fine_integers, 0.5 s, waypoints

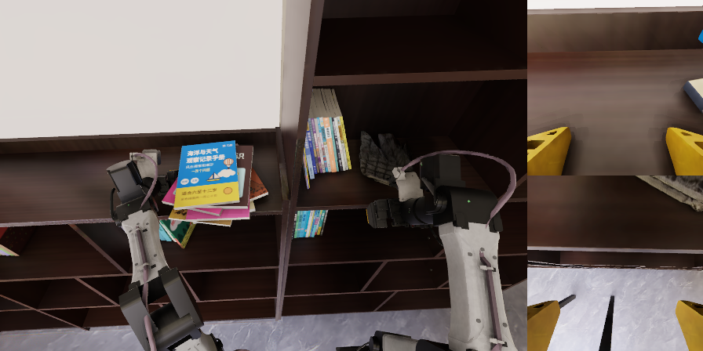R 278 -257 31, 49 1 -87, 3 -100 0, 94. L 473 382 12, 91 -3 -42, -3 -100 0, 75. Camera -69 74 597, 66 -1 -75, -4 -100 -3
27760,-25714,3121,-30334,-436,-7981,9400,47300,38180,1234,26262,-375,16873,7547

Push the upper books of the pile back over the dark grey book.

27763,-25713,3127,-30332,-436,-7985,9400,46614,29376,991,25588,-1274,16358,7510
